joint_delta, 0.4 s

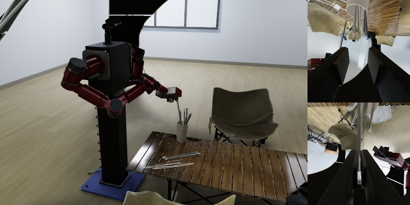R joints 150 -101 39 66 58 -55 -35, 488 29 373, 26 82 -51, -96 15 -25, 4. L joints -71 -66 134 -119 33 14 133, 425 218 286, 75 -63 -21, 61 78 -16, 31. Camera 952 -1674 976, -32 88 -34, 94 34 0

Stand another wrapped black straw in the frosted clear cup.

R482372524399300569792498 L500500500500500500500499
